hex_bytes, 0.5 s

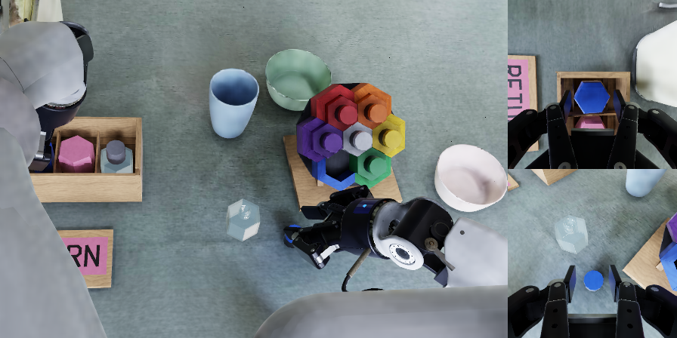R 169 782 422, -51 76 41, 61 -2 79, 41. L -220 752 508, -36 93 9, -8 -12 99, 57. Camera 845, 11 83 54, 99 -13 0

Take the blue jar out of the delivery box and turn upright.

80080080080080080087A7D08098728008008005F1
